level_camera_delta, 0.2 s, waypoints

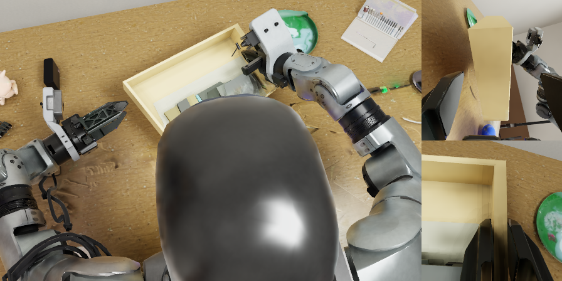R 70 671 443, -49 57 66, 82 3 58, 9. L -148 651 314, 81 4 59, 22 -95 -23, 70. Camera 764, 0 93 37, 100 0 0

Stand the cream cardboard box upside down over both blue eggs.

R497488509507490504491 L504503501500500498499
